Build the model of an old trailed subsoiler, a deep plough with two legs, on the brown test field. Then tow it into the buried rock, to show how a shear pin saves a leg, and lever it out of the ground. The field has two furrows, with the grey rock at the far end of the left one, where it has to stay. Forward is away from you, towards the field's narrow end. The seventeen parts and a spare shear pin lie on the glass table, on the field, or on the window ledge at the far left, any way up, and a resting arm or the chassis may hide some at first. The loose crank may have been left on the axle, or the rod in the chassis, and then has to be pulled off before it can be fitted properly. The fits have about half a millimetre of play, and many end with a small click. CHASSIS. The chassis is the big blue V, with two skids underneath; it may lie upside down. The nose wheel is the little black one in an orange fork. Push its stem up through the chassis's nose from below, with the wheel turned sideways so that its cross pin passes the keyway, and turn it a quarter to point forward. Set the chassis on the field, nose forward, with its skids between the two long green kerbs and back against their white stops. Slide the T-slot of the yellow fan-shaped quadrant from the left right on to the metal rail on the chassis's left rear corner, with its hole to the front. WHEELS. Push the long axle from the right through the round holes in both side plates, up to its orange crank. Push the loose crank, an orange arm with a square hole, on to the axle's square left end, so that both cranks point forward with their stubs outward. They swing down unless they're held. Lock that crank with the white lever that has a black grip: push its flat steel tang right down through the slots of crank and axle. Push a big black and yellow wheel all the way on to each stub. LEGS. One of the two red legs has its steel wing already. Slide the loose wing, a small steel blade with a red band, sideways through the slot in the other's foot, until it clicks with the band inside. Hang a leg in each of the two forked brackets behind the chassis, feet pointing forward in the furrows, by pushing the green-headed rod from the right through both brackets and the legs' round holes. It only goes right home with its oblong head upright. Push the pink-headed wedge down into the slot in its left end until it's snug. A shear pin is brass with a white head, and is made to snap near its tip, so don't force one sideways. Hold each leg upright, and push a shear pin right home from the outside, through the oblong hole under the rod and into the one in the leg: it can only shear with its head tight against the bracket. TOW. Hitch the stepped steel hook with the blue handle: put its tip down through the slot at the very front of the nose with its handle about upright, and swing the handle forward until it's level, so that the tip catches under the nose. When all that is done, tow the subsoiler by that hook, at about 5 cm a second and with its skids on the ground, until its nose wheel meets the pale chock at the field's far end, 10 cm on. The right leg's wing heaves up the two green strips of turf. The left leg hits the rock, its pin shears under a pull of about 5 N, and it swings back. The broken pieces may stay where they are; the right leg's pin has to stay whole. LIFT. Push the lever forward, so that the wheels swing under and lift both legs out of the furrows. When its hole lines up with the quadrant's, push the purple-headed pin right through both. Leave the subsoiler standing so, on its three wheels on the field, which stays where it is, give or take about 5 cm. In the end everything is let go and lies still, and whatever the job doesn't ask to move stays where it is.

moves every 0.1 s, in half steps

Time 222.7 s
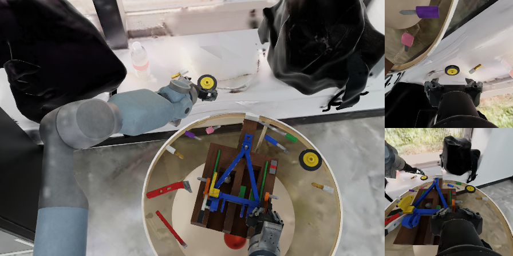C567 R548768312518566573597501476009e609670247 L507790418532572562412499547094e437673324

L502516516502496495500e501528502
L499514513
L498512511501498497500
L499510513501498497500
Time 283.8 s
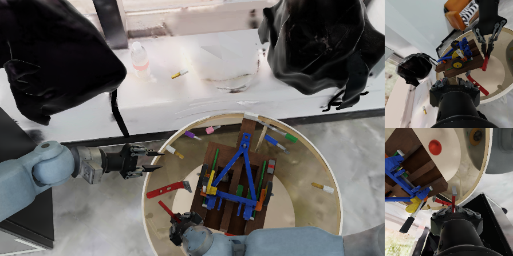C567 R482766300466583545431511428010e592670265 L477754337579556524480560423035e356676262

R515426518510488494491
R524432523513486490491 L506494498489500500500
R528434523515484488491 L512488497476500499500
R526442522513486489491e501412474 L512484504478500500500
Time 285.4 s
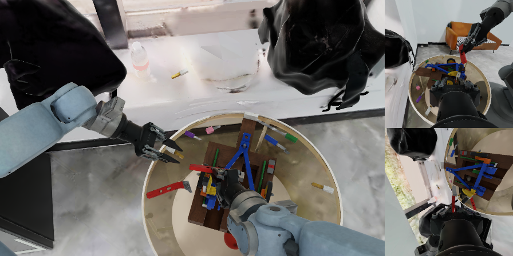C567 R508729322468570564496566425010e594621236 L490742335579556477483485403035e369677288

R544510535521478481491 L517480504466498500500
R541530527515482483491 L517482504470498501500e526512533
R533534524511486489491 L510490505477498501500e521514526
R524532517510488492491 L510492503480500499500
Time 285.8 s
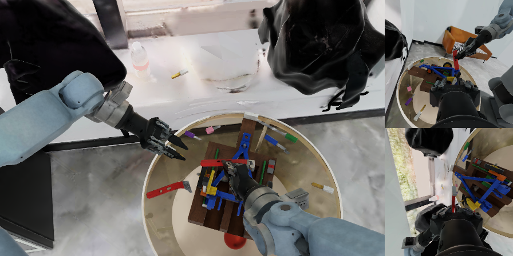C567 R515734327466566567513574434010e594622236 L494738335580550467483466408035e374678295

R520522514508492493491 L505498502486500501500
R508512505 L509492501481498501500
R503502503 L510488498475498501500
L511492500477500501500
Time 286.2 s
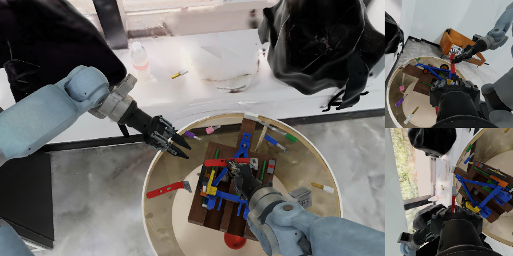C567 R517736328466565568517575436010e593623238 L496735335580545460484452414035e378678298

L505498502489500500500
L503500501490500502500
L506496498486500501500
L508494499485500500500
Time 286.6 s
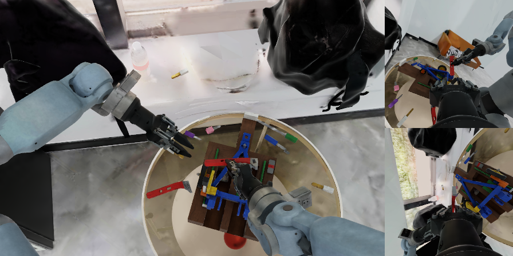C567 R517736328466565568517575436010e593623238 L497734335580541456483445418035e381679301

L506496500485498500500
L504496500486498501500
L502500499492500501500e510488509
Le507488506
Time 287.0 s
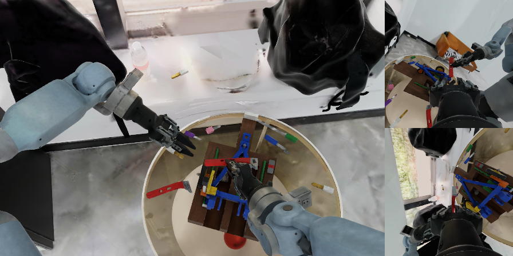C567 R517736328466565568517575436010e593623238 L499733334580538453484438423035e383678303

hold
hold
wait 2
L505502496
L510504494
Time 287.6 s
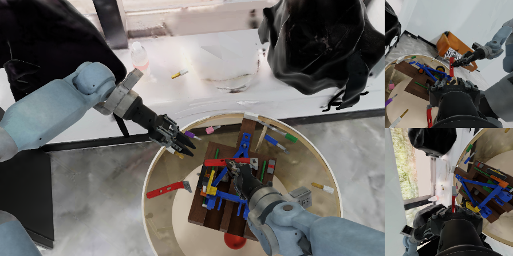C567 R517736328466565568517575436010e593623238 L499733335580538454484439423035e383678303

L513504490
L513504490
L513504490
L515504490e507486506
